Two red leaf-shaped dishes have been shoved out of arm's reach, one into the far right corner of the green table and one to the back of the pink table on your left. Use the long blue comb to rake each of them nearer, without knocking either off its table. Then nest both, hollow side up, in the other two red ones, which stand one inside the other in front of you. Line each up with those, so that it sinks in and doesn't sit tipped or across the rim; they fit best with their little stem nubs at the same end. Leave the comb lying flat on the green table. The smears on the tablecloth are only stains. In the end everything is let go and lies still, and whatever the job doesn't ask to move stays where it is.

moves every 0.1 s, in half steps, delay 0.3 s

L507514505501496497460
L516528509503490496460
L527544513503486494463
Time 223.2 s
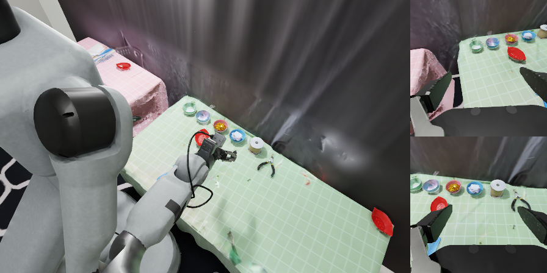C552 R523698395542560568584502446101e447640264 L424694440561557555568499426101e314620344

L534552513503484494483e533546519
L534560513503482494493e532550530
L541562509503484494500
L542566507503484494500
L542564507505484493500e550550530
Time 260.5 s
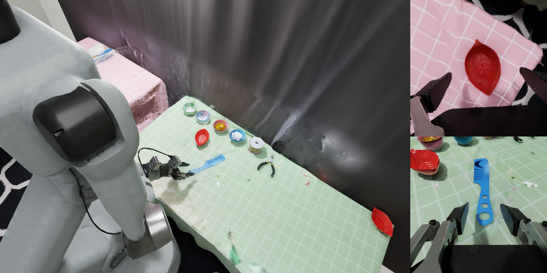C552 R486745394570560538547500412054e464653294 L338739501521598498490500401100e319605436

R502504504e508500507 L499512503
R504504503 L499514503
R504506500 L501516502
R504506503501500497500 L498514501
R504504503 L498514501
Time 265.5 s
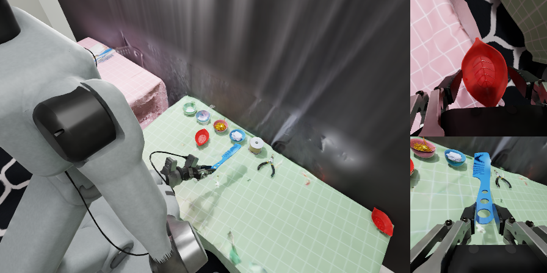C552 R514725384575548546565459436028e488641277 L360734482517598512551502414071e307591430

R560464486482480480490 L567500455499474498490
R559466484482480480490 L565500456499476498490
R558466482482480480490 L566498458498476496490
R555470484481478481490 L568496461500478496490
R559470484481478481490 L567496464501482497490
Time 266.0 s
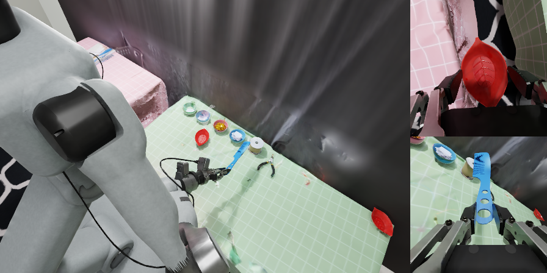C552 R530718377575543550565438456028e499631271 L374735471513598516572502431071e307597426

R561470483481480481490 L569496463499484498490
R559470484481478481490e535446481 L571492468499488498490e524536503
R557472483481478481490e532444480 L574490476499490498490e528532510
R561474478481478481490 L572490477499494498490
R562474480481478481490 L574492473498496496490
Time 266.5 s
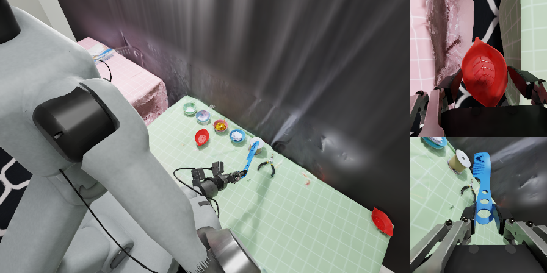C552 R545712372572541556559421481028e510617266 L389735462511598517583501444071e310609422

R566476478479478482490 L571490475
R564478479479476482490 L570490478e535530515
R564478479481476481490 L572488482499502498490e540522524
R563480477481476481490 L572486486500506500490
R563482477479476482490 L573488483
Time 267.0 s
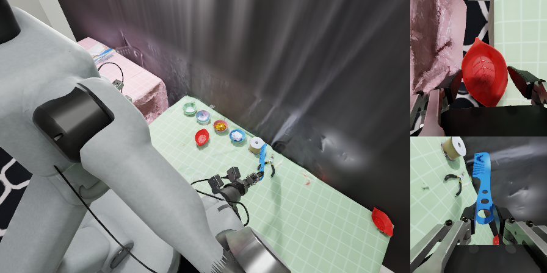C552 R561707366567541563547412508028e518603263 L405733457510598517585500447071e318618423

R566480476479476482490 L572488482499504498490
R567480477480476479490 L569492481e547518524
R568484479479478477490 L568492484e551514531
R569486481476480477490 L567492484
R570484483475482475490 L569494481
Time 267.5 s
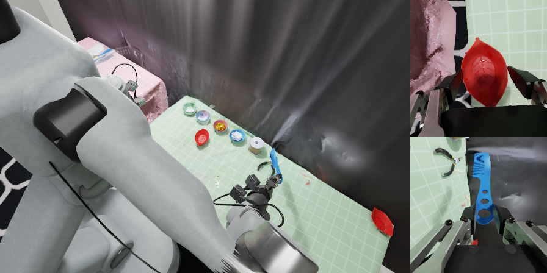C552 R577702361559542569527409532028e523592262 L422731452511598517583500445071e329626426

R569486485477486474490 L568496479
R566488487474488473490 L566496480e558516519
R563490491474492473490 L566498478500498500490e560512522
R563488495474494473490 L566496483
R558494498472496474490 L566498476500496500490
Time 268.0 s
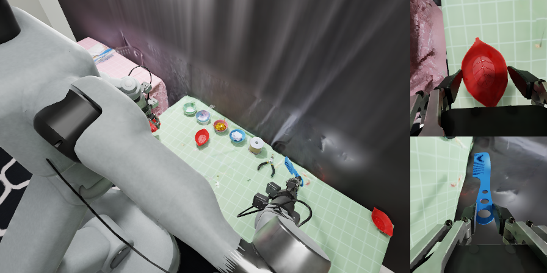C552 R593700356559545567502417555028e524588263 L439729448511598517583500445071e342632428

R556494502472498474490 L565498476
R552496504473500476490 L565500476499494498490e563514507
R551496506473502476490e500528513 L565502476499494498490e567508510
R548498508472506477490e501532518 L564500479500494500490
R546498509471508479490 L565502476498494501490
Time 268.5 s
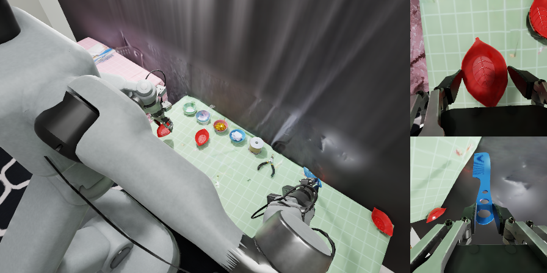C552 R609698354568547556483435574028e526590266 L455729442511598518585500448071e357637429

R543498516469508480490 L565502476498494501490
R543496516470508482490 L563502477500492500490
R539500518469510485490 L562502476500492500490
R540500515470510487490 L560504477500492500490e568502491
R523498517482504492490 L537502489e545494503
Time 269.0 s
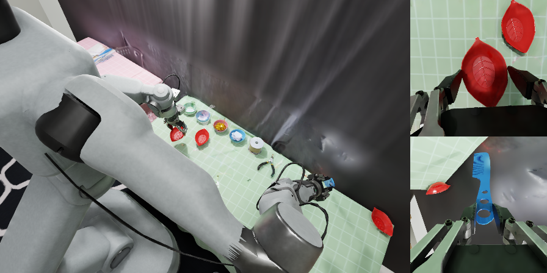C552 R620699355580547538479463590028e527597272 L471729436510598518588500453071e373640428

R518498513483506493490e499526523 L529502491501496502490
R519502506481508494490e499530528 L529504491
R516504517486506496490 L536502483500496500490
R517500507486504496490 L523502492
R515498506489504497490 L518502495500496500490e525486514
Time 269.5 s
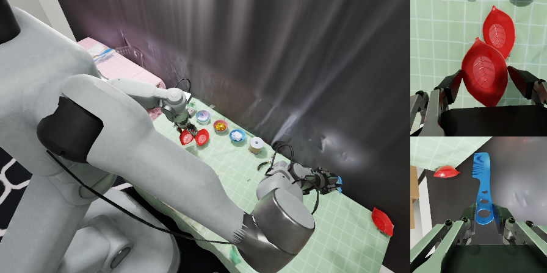C552 R627699357586546521485484598028e529603281 L483729432509598519590500457071e385641426

R509500509490504499490 L516502496e524482519
R507500510490502499490 L516498500501498502490
R507500510492502498490 L513500495
R508500507492502498490 L514500492
R507502508492502498490 L512502493500498500490
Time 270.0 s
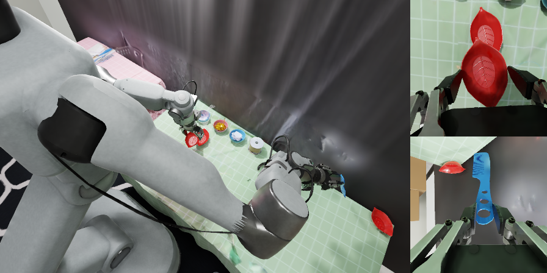C552 R630700357588546513489494599028e529607287 L488730430508598519592500460071e392639426

R506500506495500498490 L509502495e516484517
R501500506 L504502498e510484519
R500498504 L499498507
R500498504 L497502506
R500498504 L497502504
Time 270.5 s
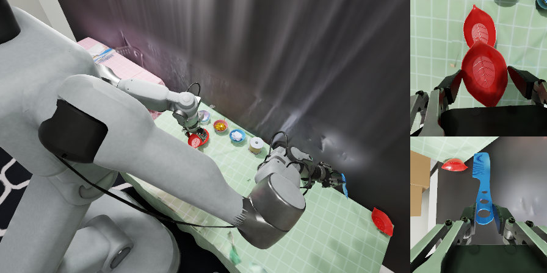C552 R632700358589546508491499600028e530608290 L491730428508598519592500461071e396638426

R500498504
hold
hold
hold
hold
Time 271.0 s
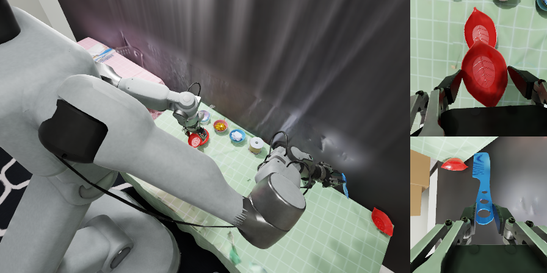C552 R632700358589545509490499600028e530608290 L490730429508598519592500461071e397637428

R512500489 L506500515
R524502478 L512502530
R542502457 L519504549
R550502450 L525504555
R555502443499504498490 L526510561e530474518
R555502443 L526516565e534474516
R555506443 L519534551
R556506445 L510552531
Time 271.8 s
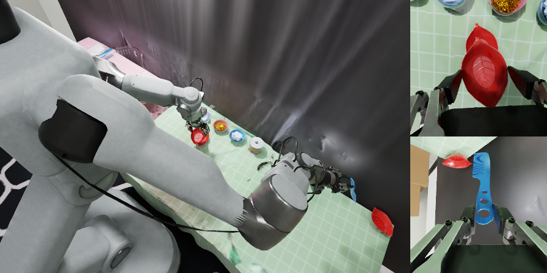C552 R641700351589545510489499599028e530608290 L495732439508598518592500461071e401635429

R558506444 L500556509
R558504444501504497490 L495550503
R552512445 L496536497
R547520448 L495526496
R527532465 L499512498
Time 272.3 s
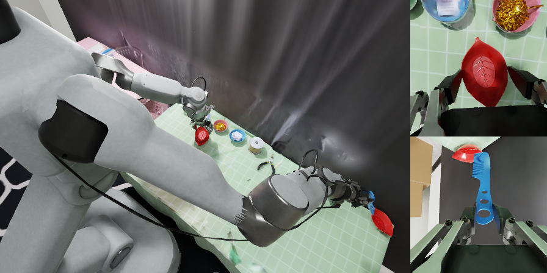C552 R655702339589545510490499599028e530610293 L498742447508598519592500461071e407632429

R509540479 L500506496
R489538492 L502502495
R480528493 L503500496
R467514490 L503500496e502492508
R453508501 L501500497e503492510
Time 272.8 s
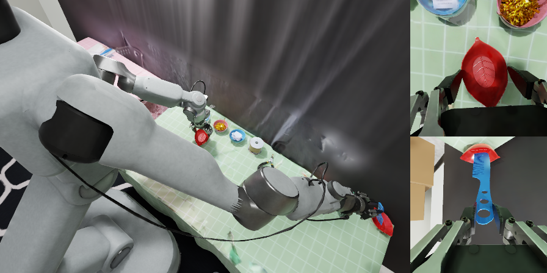C552 R659710334589544509490499600028e528615299 L497745447508598519592500461071e408633427

R439504508500500504490
R430504513501498506490
R424502516501498506490
R420502511500498509490
R418502517501498511490
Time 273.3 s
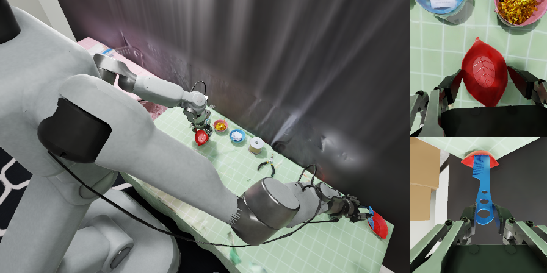C552 R649710331589545507492500600028e527612290 L498745446508598519592501461071e409632428

R420500516500498509490
R420500520501498511490
R418500521501498511490
R422496524499498512490
R421500527500498513490 Le503490510
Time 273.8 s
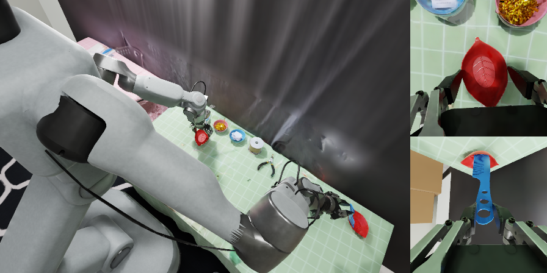C552 R630710333586551507492500600028e527604279 L498745447508598519592501461071e409632428

R425498529500498513490 Le503490510
R425498529500500513490
R426496531500500513490e494494485
R427496533500498513490e495496487
R428496530499498512490
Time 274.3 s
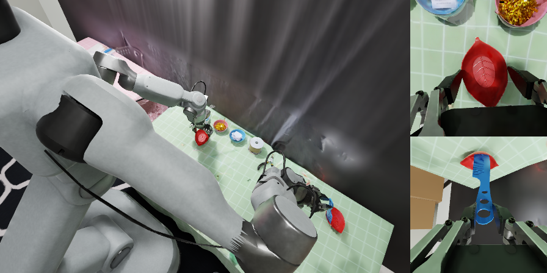C552 R613708338580560506492500600028e527599274 L498745447508598520592501461071e410631429

R426496527499500512490
R425498525501500511490
R426498522500498509490
R424500516501498506490
R423502512
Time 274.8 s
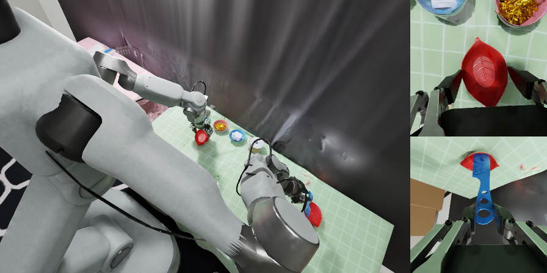C552 R596707344574567506492500600028e527598272 L498745447508598519592500461071e410631429

R421504506
R421504506
R426504506
R433502507 Le502492508
R452492503 Le503492510
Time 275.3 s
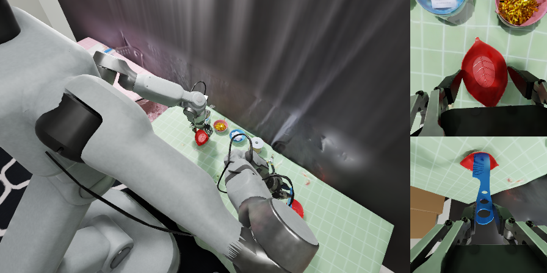C552 R578707346573568507492500600028e526598271 L498745447508598519592500461071e410630429

R466482505e492504489
R478466501e493494483
R479462500
R485464501
R490480503
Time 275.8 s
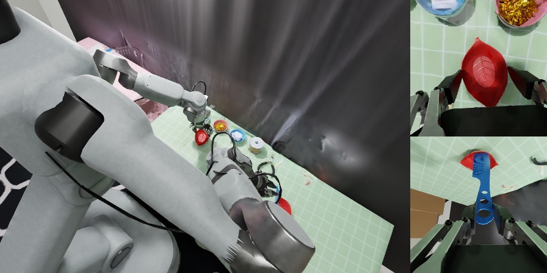C552 R568703347572569507491500600028e525598270 L498745447508598519592501461071e410630430

R488486502
R484486500
R485486501
R487490500
R486490499
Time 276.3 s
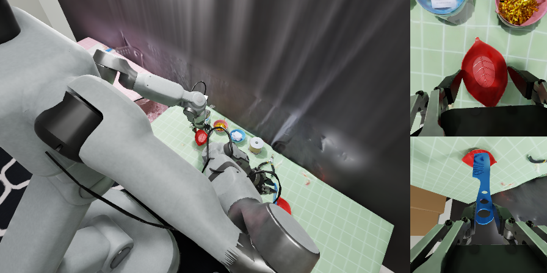C552 R565698347572569507491499600028e525595268 L498745447508598519592500461071e410630430

R486490499
R486492499e493506492
R490496499e492508493
R493500499
hold
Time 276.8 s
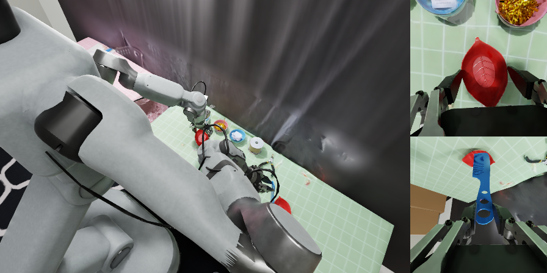C552 R562695347572569507491499600028e525595267 L498745447508598519592500461071e410629430

hold
hold
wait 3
R502488508505500504490 L500500500500500500516
R502478517510498506490 L500500500500500500516
R510484535521496509490 L500500500500500500513
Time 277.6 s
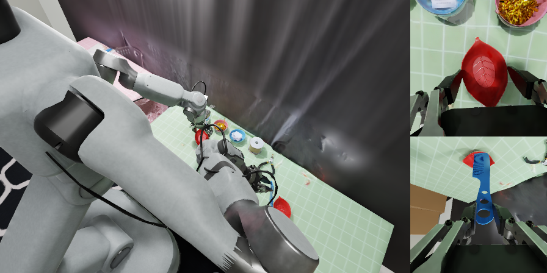C552 R561695347572569507491499600028e524594266 L498745447508598519592500461071e410629430

R509504550528496514490
R514518551528498519490 L500484500
R516528551528498522490 L497468499
R518532545528500522490 L498450501501502497500
R514534538528502523490 L498438501
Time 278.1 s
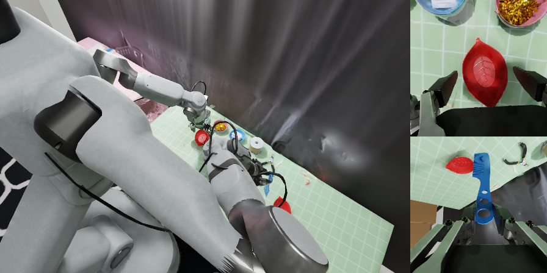C552 R561695357562575523489479597028e525590264 L497744447507598519592501461085e409629431

R508534527527506524490 L489434506503508496500
R506532519526508522490e491508491 L484432509504512495500
R499530512524510523490e490506490 L467444515506518494500
R493530504523512526490 L459454517508522493500
R489526497523512526490 L445472521511524494500
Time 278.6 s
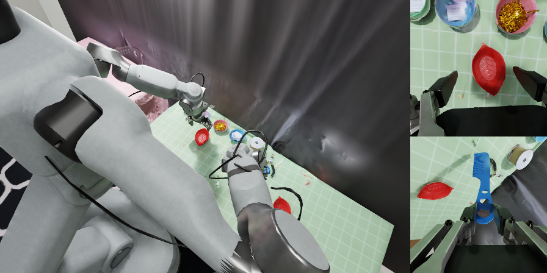C552 R561702369545578543498453588028e524589263 L494730449509597521591500457085e400626439

R488524491523512526490 L442484520510526493500
R486524483521514527490 L436490521510528493500
R485524481521514527490 L433492523510528493500e401484519
R485524481520514528490 L434492517509528491500e398482514
R488524477518516529490 L435492515508528489500
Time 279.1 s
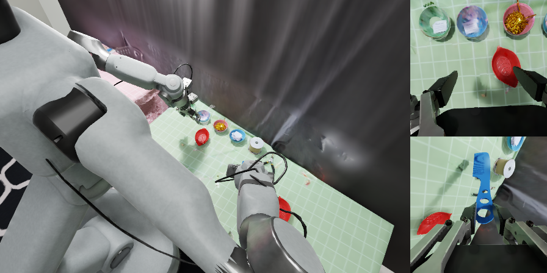C552 R556708370531576557521436574028e522589261 L481723456521594526580499440085e380620448

R489522479517516527490 L434488520509528488500
R486526478515516528490 L431488519510528490500
R486526478514518531490 L432486516509528488500
R490526478513518532490 L434484517508530489500
R493526479512518530490 L432484521508530489500
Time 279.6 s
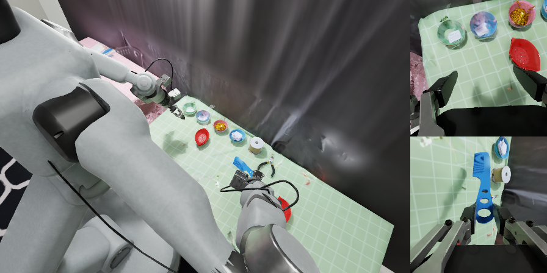C552 R550713367518572567547434558029e521590259 L465720462537589527562498421085e356612452

R493528479512520530490 L434482524508530489500e417454486
R492530477510520531490 L433486523508530489500e424456482
R492530477510520531490 L432486525507530487500
R497528477509520529490 L430486526506530490500
R496530475507520530490 L426488531507530492500
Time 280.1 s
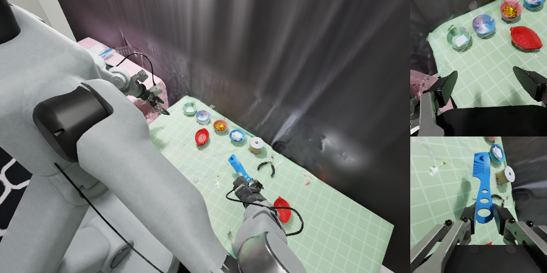C552 R545719363509567573573446541029e518595259 L450715467555581520537498407085e336600451

R497532477508520532490e478538496 L438488529506526490500
R497532477508520532490e473542496 L443494529505522493500
R498538476507522530490 L466500516503512496500
R500542475505522531490 L486502512
R498552476505520531490
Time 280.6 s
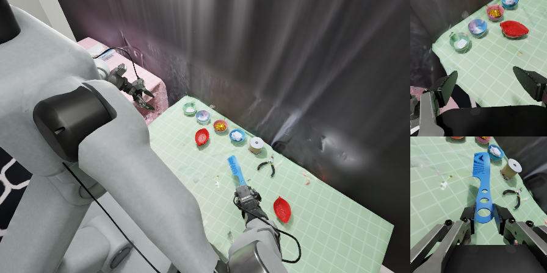C552 R542726360503562578592468523029e514604259 L436711471567574507512499401085e325591448

R501560477505520531490
R503564480503516523490
R507558483501510515490
R509546488501508511490e469554526
R511528492500506504490e473536512
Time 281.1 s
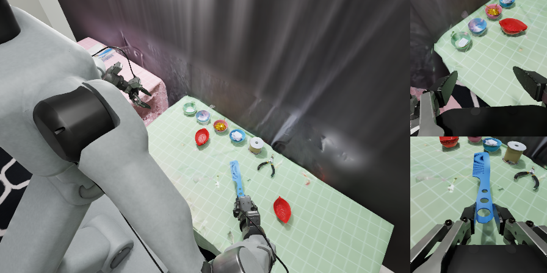C552 R539738355499558582600494506029e507617262 L434711473567574507511500401085e324589447

R511522492
R509524491498504501490
R504524495
R506518499501502502490
R507516496
